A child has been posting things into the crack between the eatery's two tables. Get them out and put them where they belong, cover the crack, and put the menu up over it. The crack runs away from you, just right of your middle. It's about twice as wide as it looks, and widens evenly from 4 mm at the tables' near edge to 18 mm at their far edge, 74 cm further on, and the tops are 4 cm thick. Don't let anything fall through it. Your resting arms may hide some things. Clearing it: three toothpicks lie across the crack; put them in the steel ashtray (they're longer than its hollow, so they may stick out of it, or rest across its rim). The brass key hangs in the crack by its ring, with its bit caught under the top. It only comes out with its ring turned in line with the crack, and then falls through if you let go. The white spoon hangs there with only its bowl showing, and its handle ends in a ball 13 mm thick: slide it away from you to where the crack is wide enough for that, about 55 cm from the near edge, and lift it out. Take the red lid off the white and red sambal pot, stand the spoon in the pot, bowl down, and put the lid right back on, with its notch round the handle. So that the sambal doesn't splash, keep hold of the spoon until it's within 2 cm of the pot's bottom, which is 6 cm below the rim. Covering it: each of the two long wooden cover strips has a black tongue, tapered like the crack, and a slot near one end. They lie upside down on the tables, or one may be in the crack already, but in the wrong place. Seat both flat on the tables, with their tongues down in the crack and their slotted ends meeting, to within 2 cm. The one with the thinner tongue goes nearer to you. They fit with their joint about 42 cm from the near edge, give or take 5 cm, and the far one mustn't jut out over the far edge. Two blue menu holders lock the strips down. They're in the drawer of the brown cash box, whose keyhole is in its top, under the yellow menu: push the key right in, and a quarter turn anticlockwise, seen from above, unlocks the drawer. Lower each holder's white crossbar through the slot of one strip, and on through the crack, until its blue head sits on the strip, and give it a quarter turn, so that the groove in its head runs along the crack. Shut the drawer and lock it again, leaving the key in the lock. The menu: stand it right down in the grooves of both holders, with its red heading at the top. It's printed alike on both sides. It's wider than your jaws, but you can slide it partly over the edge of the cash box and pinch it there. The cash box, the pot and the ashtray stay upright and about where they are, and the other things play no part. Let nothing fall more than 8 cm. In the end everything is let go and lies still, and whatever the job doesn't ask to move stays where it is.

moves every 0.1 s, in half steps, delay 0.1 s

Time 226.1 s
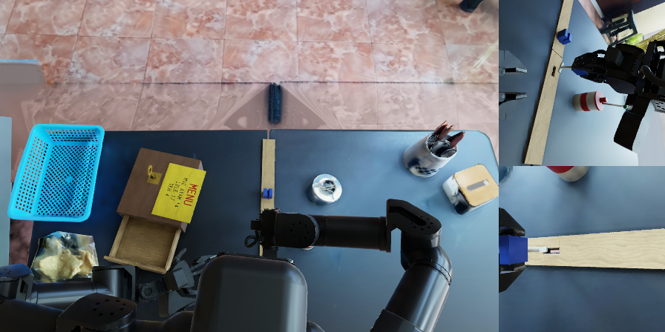C566 R511793336502595532400500506025e587708299 L468785306578541547543519412019e365701267

R496502499 L435490479484476503500
L439490479486478502500
L439490479487480504500
L433490480485476505500
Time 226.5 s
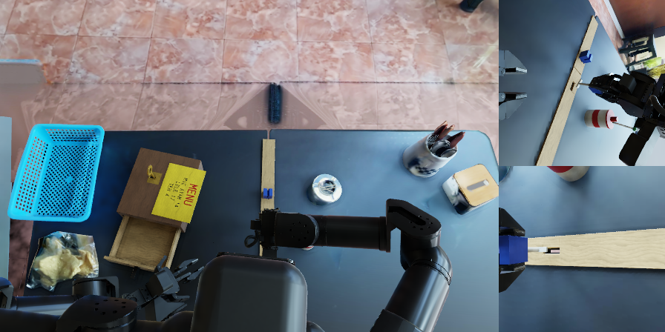C566 R510793336502595532400500506025e586708299 L456783302569548555556513418019e362692261

L438490481487478504500
L441490478486478502500
L433490480487476504500
L438492481487478504500
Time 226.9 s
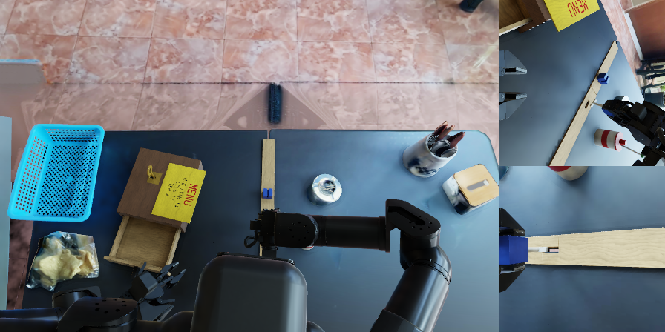C566 R510793336502595532400500505025e586708299 L442780299557555561569507428019e360682254

L438494481487476504500
L433496480485474505500
L442500480487478504500e502464465
L444512482486478502500e501480471
